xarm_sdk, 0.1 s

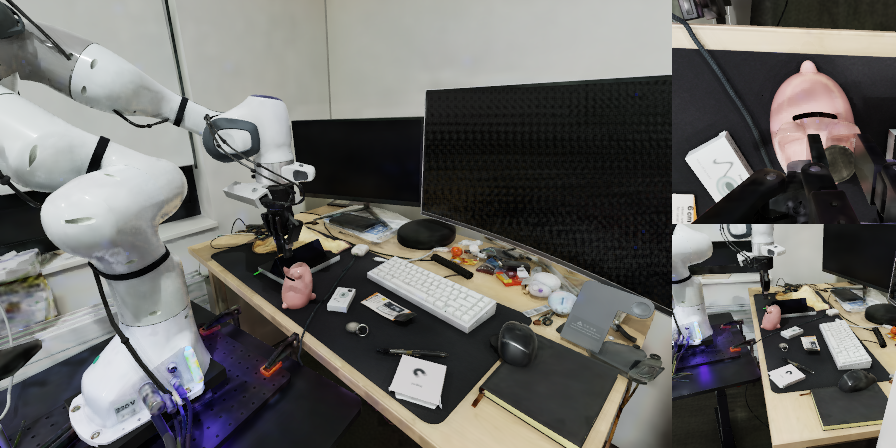R 301 -12 152, 0 0 -100, 18 98 0, 22. Camera -214 -557 488, 75 56 -35, 59 -81 -4
arm.set_servo_cartesian([301.2, -11.8, 151.6, -179.8, 0.3, 169.6])
arm.set_gripper_position(215)

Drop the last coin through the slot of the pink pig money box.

arm.set_servo_cartesian([299.2, -11.0, 139.5, -180.1, 0.1, 169.5])
arm.set_gripper_position(121)
